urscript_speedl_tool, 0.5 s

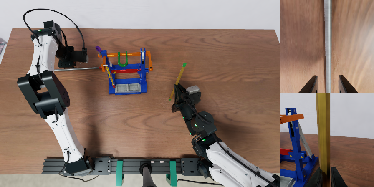R 156 605 246, -31 6 95, 95 6 31, 11. L -327 729 419, 6 99 11, 5 11 -99, 24. Camera 796, 1 94 34, 100 -1 0

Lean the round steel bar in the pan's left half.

speedl(in_tool([0.000, 0.000, 0.000, 0.00, 0.00, 0.00]), a=5) # right
rq_move(255) # right
speedl(in_tool([0.002, 0.005, 0.020, -0.01, 0.00, 0.00]), a=5) # left
rq_move(189) # left
